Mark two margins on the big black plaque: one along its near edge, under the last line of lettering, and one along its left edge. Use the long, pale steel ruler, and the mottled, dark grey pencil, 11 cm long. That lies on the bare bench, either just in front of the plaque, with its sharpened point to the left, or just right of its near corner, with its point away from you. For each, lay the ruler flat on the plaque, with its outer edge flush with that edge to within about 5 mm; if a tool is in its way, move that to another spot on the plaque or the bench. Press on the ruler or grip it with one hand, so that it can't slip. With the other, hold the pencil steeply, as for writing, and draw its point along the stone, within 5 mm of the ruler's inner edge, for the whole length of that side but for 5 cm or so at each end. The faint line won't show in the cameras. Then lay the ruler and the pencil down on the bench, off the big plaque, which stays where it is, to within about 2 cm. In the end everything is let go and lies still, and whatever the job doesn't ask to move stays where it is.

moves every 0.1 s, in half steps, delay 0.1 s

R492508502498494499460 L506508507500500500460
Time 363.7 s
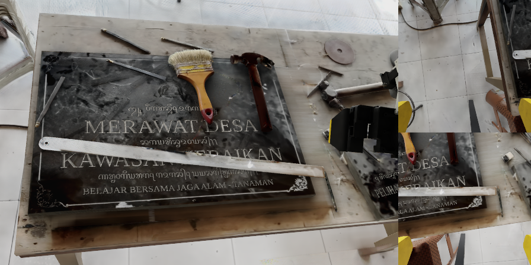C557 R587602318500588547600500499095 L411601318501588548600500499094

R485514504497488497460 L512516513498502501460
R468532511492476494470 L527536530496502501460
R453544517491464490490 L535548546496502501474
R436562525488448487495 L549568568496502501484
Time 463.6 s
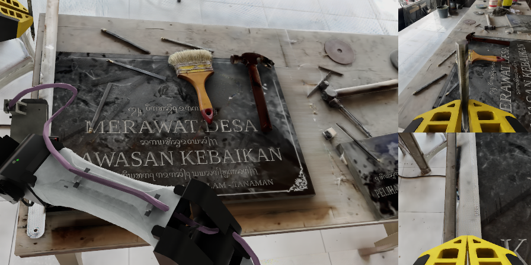C557 R454661331490573568599501513000 L451615367588527539540500408005

R503512497
R503512497
R503512497
R504510499
R502510499
R502508499
R502506499
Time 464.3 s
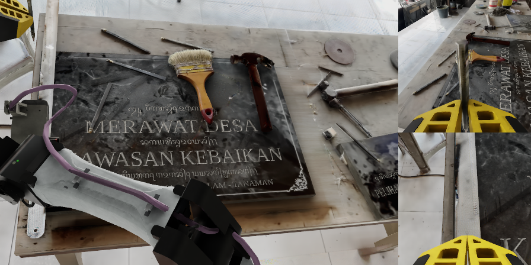C557 R454661331491573567599501513000 L451615367588527539540500408005

R502506499
R500506500499500498540
R500506500499500498540
R500506500499500498532
R500506500500500500508
R498504501
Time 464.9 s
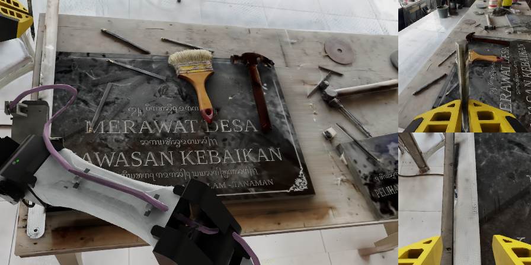C557 R455662330491574567599500513046 L451615367588527539540500408005

R498504501
R498504501
R498504501
R498504501
R498504501
R500510500
R500514500
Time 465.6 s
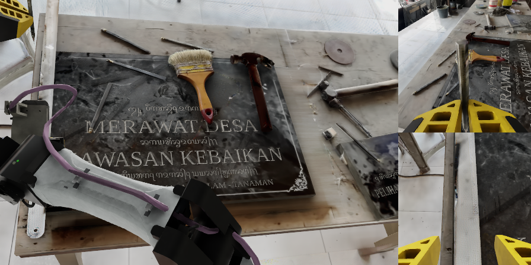C557 R454662331491573567599501513046 L451615367588527539540500408005

R502524499
R500528500
R500526500
R499526502
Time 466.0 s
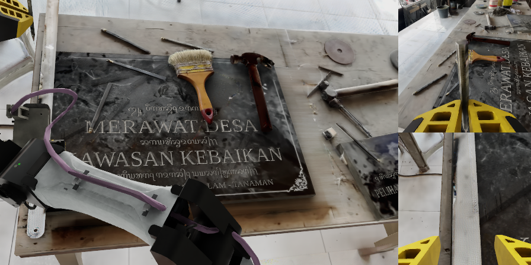C557 R455664330491573567599500513046 L451615367588527539540500408005

R498526501
R500530500
R502532499
R502532499
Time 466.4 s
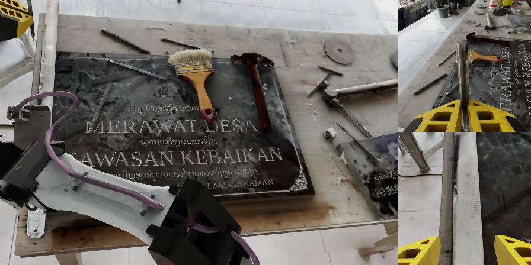C557 R455666331490573568599501513046 L451615367588527539540500408005

R501532502
R500528500
R502524499
R504520499
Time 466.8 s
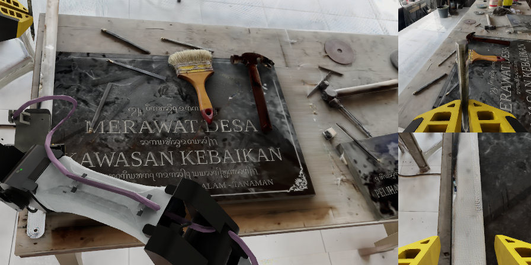C557 R454668331490573568599501513046 L451615367588527539540500408005

R502516499
R502514499
R502514499
R502512499
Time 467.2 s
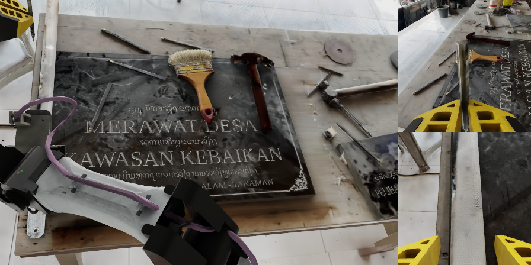C557 R454669331490573568599501513046 L451615367588527539540500408005

R502510499
R502506499
R502506499
R502506499
R502506499
R502506499
R502506499
R502506499
R502506499
R502506499
R502506499
R502506499
R502506499
R502506499
R502506499
R502506499
R502506499
R502506499498500499460
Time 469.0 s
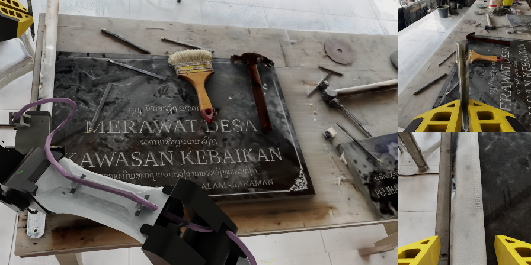C557 R454670331491573568599501513046 L451615367588527539540500408005

R502506499498500499460
R499504498498498499472
R499504496496498499472
R499504496496498499472
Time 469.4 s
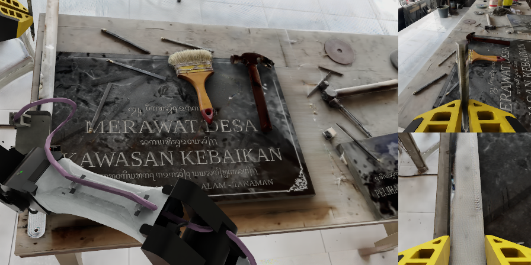C557 R455670331491572568599500513029 L451615367588527539540500408005

R499504496
R499504496
R499504496
R499504496
R499498496
R499490496
R499468496
R501446496
R501422496
R501400496
R498396499
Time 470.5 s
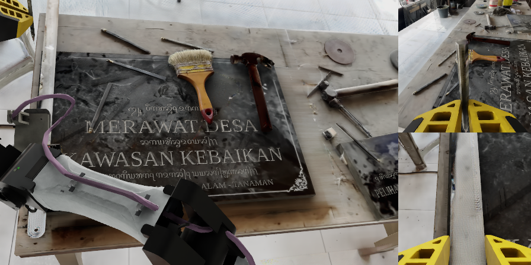C557 R455667330493575566599497514029 L451615367588527539540500408005

R497396503504502507490
R496410507509502510490
R495420512511504511490
R493426514511504511490
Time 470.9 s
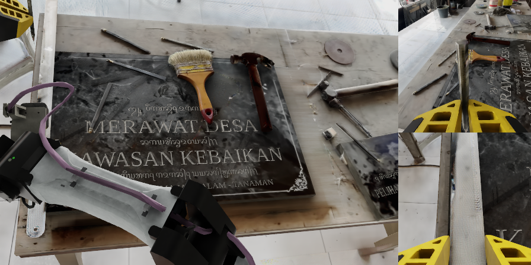C557 R456663328495578562599495515029 L451615367588527539540500408005

R490426517514504513490
R488424518514504515490
R488426518514504515490
R488428518514504515490
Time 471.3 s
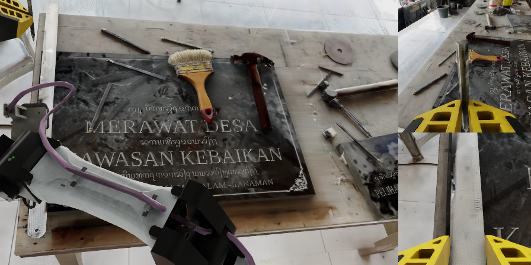C557 R456663328495578562599495515029 L451615367588527539540500408005

R490432515514504513490
R495442514511504511490
R497450511511502510490
R498460507508502508490
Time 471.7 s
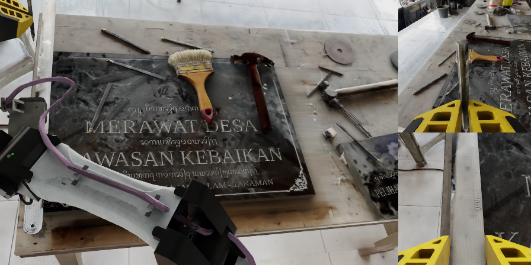C557 R455658330493576565599498514029 L451615367588527539540500408005

R497476505505502505490
hold
R502516499
R501518498
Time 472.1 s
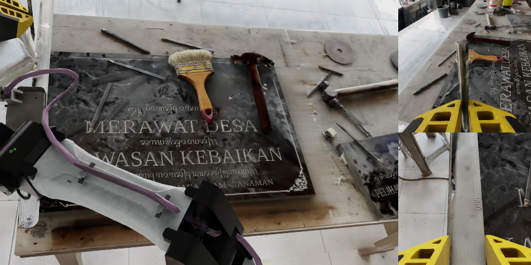C557 R454652331491573568599501513029 L451615367588527539540500408005

R501518498
R501518498
R501516498
R501516496
R501516498
R501516498
R501516498
R499516498
R499514498
R499512498
R499506498
hold
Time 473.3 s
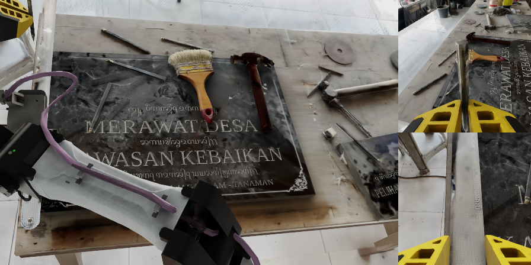C557 R455655331492574567599499513029 L451615367588527539540500408005

R498496499
R498496499
R502482499
R504470501
R525448500
R542428501
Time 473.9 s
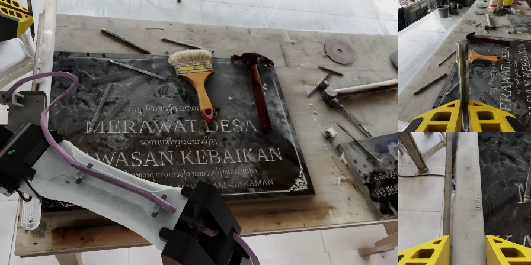C557 R455654330493574567599498513029 L451615367588527539540500408005

R576420498 L506506492500500506495
R604410503503498505490 L512512484499500511495
R627418509505498509490 L528522464496500522495
R626430516507498512490 L541530445494502533495
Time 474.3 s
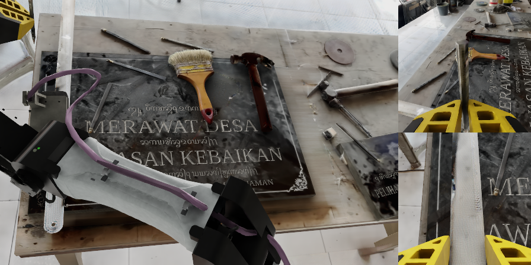C557 R471649329496576564599495512029 L453617366587531538540499409005

R624450514507496512490 L558540416492502548495
R619464512507494511490 L566544397491502558495
R618470508506492509490 L566552385488502565495
R618468508508490508490 L561562386488500570495
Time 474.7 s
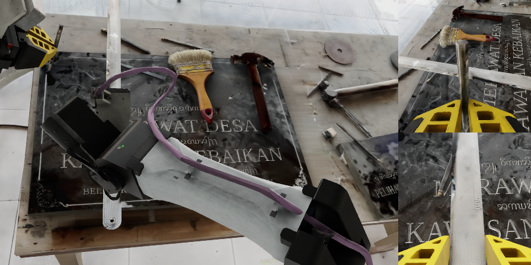C557 R495646330497577564599496510029 L466623353579552532536504407005

R619466510509490510490 L553572388484500573495
R617466510509490510490 L547578390483498575495
R617470510509490510490 L543576391483498575495
R616476508508488508490 L539574390482496573495
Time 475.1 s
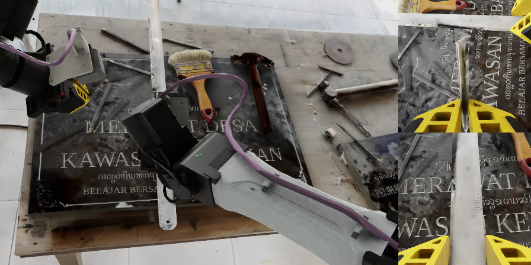C557 R518644331497576565600498508029 L481633335558578522526508404005

R615480504508486506490 L533570392480494574495
R613482505508486506490 L533566398480492574495
R611482505507484504490 L535568406480492572495
R611482505507484504490 L535574406480492572495
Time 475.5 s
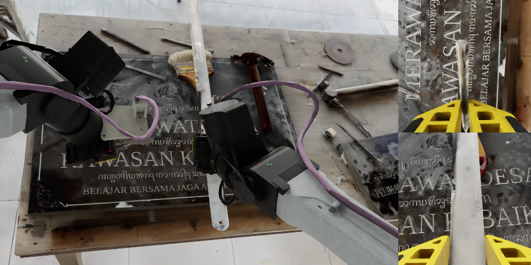C557 R542644332498576565600498506029 L493642317530595512517507402005

R611484503507482504490 L527578408479492570495
R608486502509480504490 L522574413481494567495
R604488503509478504490 L511570427483494560495
R600488504509476504490 L503568435485494554495
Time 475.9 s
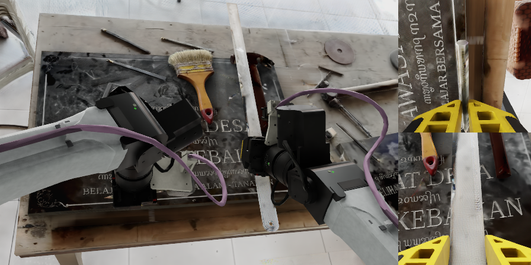C557 R566644332500577564600499502029 L505655303501600502512502401005

R599488507511474503490 L491556453491494542495
R599490507511472503490 L486546462492494533495
R597490505511472503490 L482528478496494524495
R596492510511470503490 L482516488500494516495
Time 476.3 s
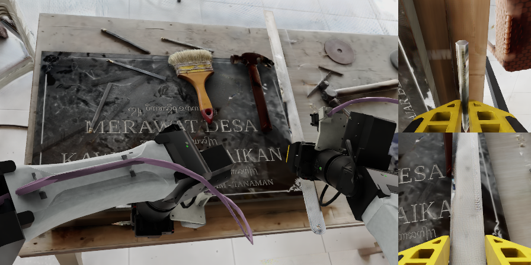C557 R589644331501577563600499500029 L507664296486599497512499401005

R593490516511470503490 L482506494501494512495
R593482523516470504490 L481502497501496510495
R575492523518470504490 L481502497501498510495
R557506520518472504490 L481502497499498511495
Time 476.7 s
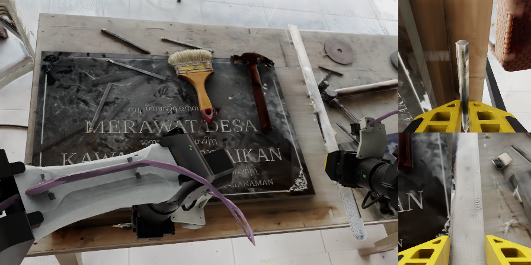C557 R610647331499579562600500501029 L507665296485599497514499401005

R524530519518472504490 L481504497499498511495
R506542521519474501490 L480502495499498511495
R492538525521476501490 L482502496500498508495
R487540520519480503490 L485502498500498506495
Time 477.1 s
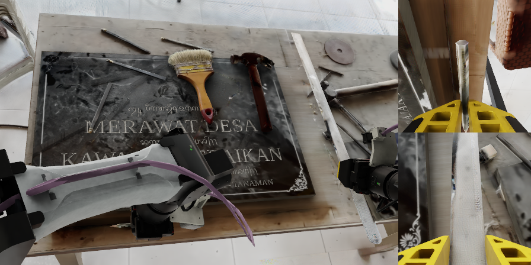C557 R616656331496579561600500507029 L506665296483598497515500401005

R486526516518484504490 L489502499
R486512516518486504490 L493502498
R483498515518486504490 L495504497
R481492513516486506490 L497504497
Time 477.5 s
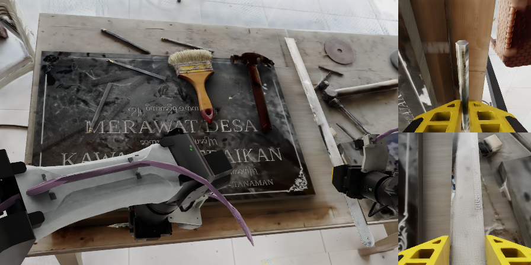C557 R617661332496578562600498508029 L505665296481598497515500401005

R480494510514486507490 L498504499
R477494508512488507490
R477496506512488507490
R477496506512488507490
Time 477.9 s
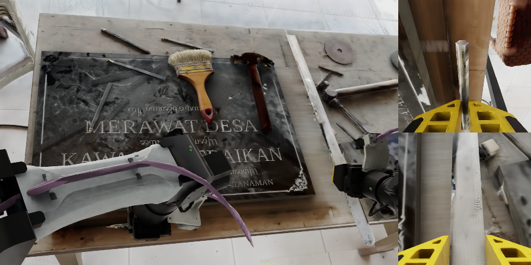C557 R617661333497577563600498508029 L505665296481598497515500401005

R479494506510488508490
R483490507510490506490
R488490507507494504490
R491492505505496503490
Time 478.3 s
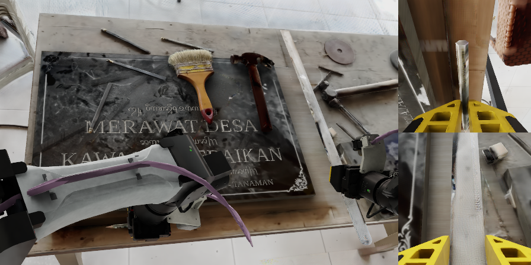C557 R615661333492575566599500513029 L505665296481598497515500401005

R496496501
hold
hold
hold
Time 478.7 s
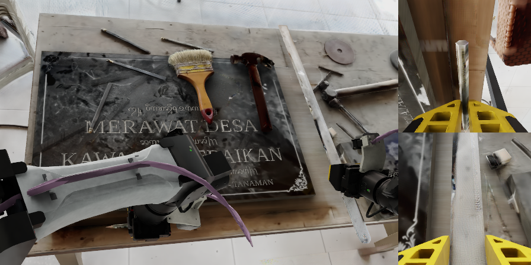C557 R615660334490574567599500514029 L505665296481598497515500401005

hold
R499504498 L502506499
R499510498 L502510499
R501524498 L502522499
R502534501 L502530501
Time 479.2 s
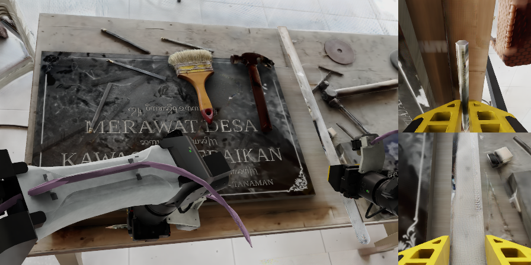C557 R614661333490574567599501514029 L504666296481598497515500401005

R505544503 L502536501
R505548503 L505534503
R505542503 L507526502
R505534505 L507518504
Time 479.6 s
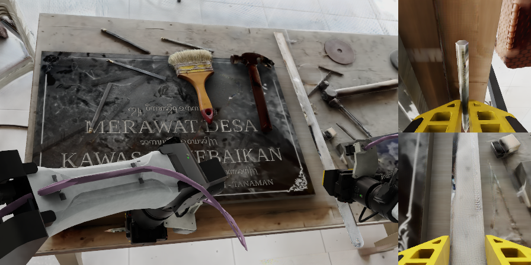C557 R614667333490574566599501514029 L504671295480598496515500401005

R508526506 L507512502
R506524507 L505510503
R505524503 L502510501
R504524501 L502510501
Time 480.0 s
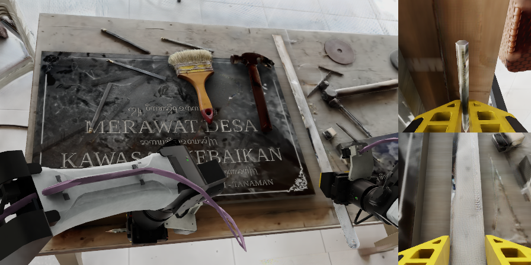C557 R614670333491573567599500514029 L505673296481598497515500401005

R502528499 L502508499
R502526499 L502506499
R501524498 L500504500
R501520496
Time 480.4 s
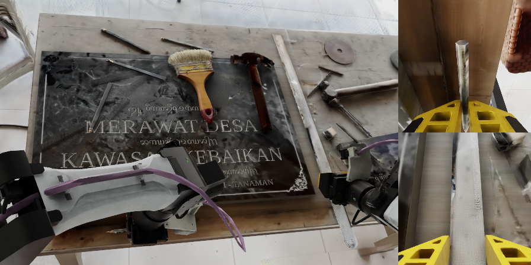C557 R615671334491573568599499514029 L505674296481598497515500401005

R500518494
R500518494
R500518494
R498516494
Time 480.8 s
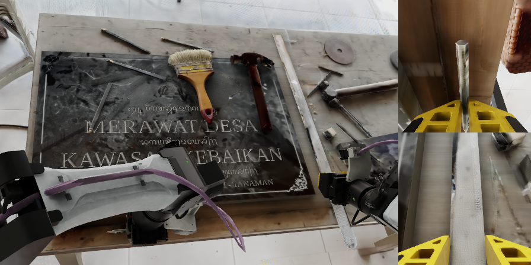C557 R615672334491572569599499514030 L505674296481598497515500401005

R498514492494502502490
R498512492494502502490
R498512492494502502490
R498512492494502502490
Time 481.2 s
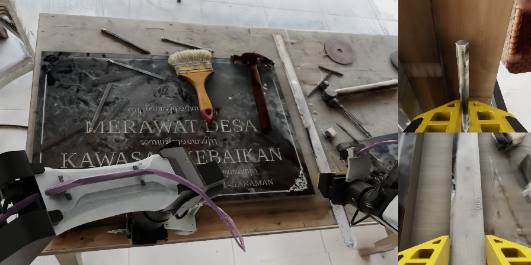C557 R615672335491572569599499514030 L505674296481598497515500401005

R498510492494502502490
R498510492494502502490
R498510492494502502490
R498510492494502502490
R498508492
R498508492
R498508492
R498508492
R500506494
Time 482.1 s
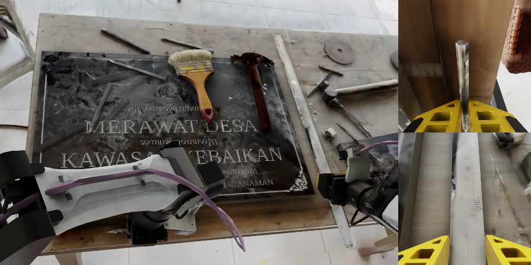C557 R615673334490572568599500514030 L505674296481598497515500401005

R500504494
R499504496
hold
hold
